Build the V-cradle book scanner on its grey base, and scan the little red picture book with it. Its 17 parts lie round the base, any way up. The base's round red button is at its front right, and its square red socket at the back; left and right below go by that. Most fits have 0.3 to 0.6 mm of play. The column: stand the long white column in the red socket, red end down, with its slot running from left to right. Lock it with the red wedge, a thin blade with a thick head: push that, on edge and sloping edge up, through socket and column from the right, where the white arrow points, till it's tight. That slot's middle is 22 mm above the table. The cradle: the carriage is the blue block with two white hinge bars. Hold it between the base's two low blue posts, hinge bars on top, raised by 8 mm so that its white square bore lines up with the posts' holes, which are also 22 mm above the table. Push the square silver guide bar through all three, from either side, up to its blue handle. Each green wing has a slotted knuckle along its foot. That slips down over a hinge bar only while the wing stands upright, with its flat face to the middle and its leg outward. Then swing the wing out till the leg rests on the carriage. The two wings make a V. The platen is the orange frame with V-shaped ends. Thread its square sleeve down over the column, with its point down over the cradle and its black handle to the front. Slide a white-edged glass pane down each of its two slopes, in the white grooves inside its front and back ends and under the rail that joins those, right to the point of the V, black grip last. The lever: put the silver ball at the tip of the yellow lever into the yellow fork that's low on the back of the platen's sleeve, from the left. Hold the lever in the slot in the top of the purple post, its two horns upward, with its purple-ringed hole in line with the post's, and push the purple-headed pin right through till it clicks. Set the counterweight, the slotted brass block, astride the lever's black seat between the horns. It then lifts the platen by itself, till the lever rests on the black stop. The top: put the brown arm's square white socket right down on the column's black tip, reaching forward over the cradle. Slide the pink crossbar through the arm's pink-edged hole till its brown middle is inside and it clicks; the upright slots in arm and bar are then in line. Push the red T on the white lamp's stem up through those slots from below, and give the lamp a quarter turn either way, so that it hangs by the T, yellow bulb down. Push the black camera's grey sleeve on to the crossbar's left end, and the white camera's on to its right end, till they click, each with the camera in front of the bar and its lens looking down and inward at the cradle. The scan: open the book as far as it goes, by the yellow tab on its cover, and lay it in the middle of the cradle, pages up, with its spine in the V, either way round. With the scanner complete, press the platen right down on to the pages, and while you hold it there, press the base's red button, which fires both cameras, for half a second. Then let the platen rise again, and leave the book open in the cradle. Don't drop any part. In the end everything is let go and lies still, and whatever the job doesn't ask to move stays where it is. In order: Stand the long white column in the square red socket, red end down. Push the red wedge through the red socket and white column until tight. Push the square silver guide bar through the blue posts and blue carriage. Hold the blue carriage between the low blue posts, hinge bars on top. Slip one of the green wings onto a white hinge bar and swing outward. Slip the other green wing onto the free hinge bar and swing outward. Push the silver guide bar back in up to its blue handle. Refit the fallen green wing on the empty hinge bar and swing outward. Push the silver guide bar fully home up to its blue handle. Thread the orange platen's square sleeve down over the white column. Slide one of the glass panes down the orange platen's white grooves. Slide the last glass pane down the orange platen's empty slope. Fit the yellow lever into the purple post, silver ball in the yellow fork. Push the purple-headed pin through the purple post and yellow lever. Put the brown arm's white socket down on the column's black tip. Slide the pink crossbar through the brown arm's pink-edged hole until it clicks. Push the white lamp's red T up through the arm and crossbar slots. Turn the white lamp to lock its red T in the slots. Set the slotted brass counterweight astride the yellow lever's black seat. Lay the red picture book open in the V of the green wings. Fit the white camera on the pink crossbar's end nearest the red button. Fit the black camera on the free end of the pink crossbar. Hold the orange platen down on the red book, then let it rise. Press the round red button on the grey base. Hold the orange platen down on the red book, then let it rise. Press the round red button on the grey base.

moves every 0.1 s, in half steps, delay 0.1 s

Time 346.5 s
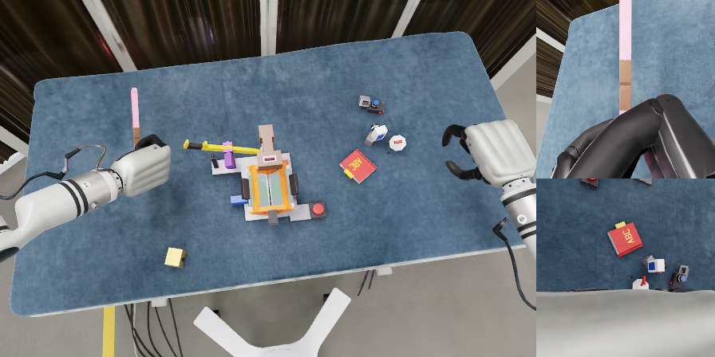C568 R587646321450583525479461589026e625571247 L438656326450571551587545521009e409556253

L519482490509530523497
L520482488509530523497
L519482490511530524497
L518484488511528522497
L518484488509528521497
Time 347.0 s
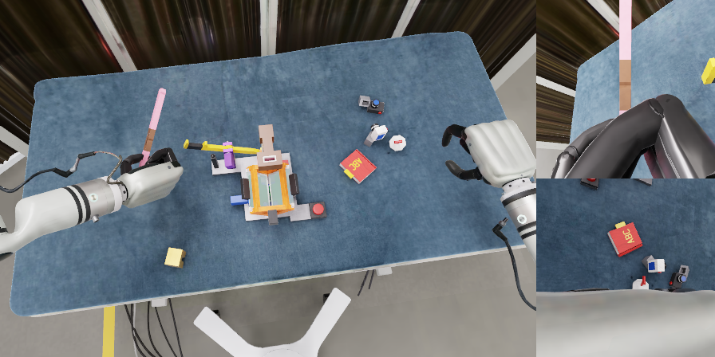C568 R587646321450583525479461589026e625571247 L444652323455553572577563501009e411551253

L518484488509528523497
L518484488511528524497
L518486488511528524497
L520484488513528524497
L520484488513528524497
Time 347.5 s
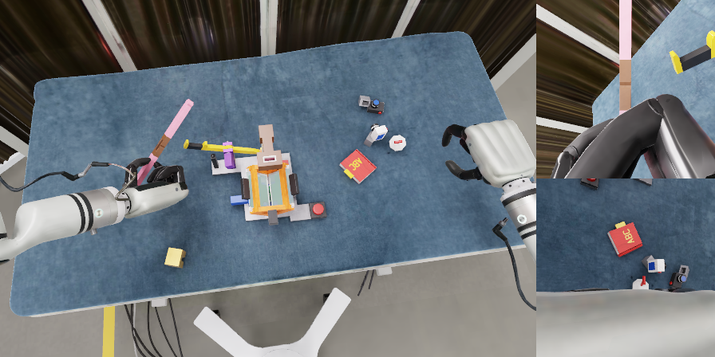C568 R587646321450583525479461589026e625571247 L449649319466537587561579490009e413547252

L518486486511526522497
L518486488513526524497
L520486488513524524497
L514488486513522524497
L512488485513522524497
